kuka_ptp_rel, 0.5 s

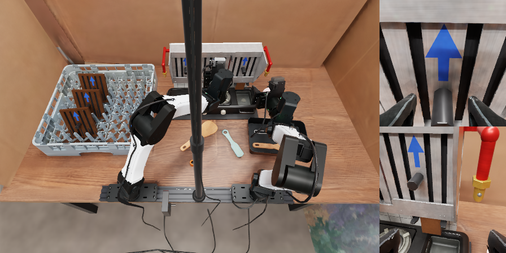R joints -16 75 27 36 -26 -3, 389 -280 232, 97 19 -14, 19 -98 0, 69. L joints -48 120 87 18 -47 -11, 482 -87 235, 98 0 -20, 0 -100 0, 43. Camera -196 12 880, 52 1 -86, 1 -100 -1

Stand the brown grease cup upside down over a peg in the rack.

R: PTP_REL {A1 11.08, A2 16.15, A3 -4.77, A4 20.64, A5 15.60, A6 2.39}
R: GRIP(70.0)
L: PTP_REL {A1 -1.53, A2 -2.52, A3 -3.90, A4 0.63, A5 -1.59, A6 -0.35}
L: GRIP(43.6)
